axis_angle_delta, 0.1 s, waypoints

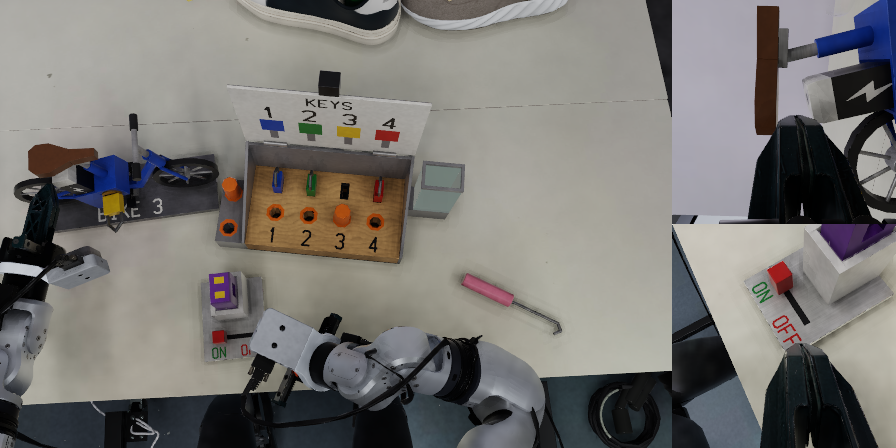R 188 32 63, 25 66 -71, 90 -42 -7, 0. L 374 295 138, 99 -15 3, 2 -2 -100, 0. Camera 133 -46 835, 27 -1 -96, -3 -100 0

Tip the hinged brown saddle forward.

right position: -0.7 5.4 -0.8; rotation: 0.02 0.99 -0.11 2.1
left position: 2.1 0.4 0.1; rotation: 0.80 0.54 0.25 1.1
